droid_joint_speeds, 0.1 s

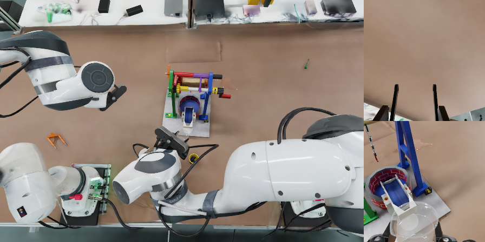R joints 88 33 2 -87 -38 88 140, 168 47 202, 58 -43 -69, -62 -79 -3, 44. L joints -59 -33 17 -151 52 108 63, 377 403 309, 43 48 -76, -75 66 -1, 57. Camera -10 28 930, 33 2 -94, 0 -100 -3

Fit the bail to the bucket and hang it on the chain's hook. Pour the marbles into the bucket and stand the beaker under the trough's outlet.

[0.08, 0.34, -0.09, 0.26, -0.16, -0.19, -0.03, 0.95, 0.00, 0.00, 0.00, 0.00, 0.00, 0.00, 0.00, 0.81]
